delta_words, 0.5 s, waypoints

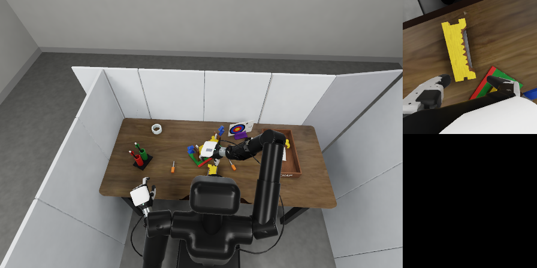R 37 1101 569, -4 100 -7, -93 -1 37, 58, tips -5 100 187, -5 177 181, -14 122 115, -33 124 111, -52 127 109. L -286 1122 452, 17 50 85, -43 -74 52, 41, tips 10 112 182, 8 171 178, 17 124 115, 36 124 110, 55 128 108. Camera 1253, -1 82 57, 100 1 0

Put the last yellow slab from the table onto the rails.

R right 12 down 77 near 51 tipnear 3 ccw 11 open 7t500500500i500499500l500500500 L right 0 open 6t500500500i500499500r500500500
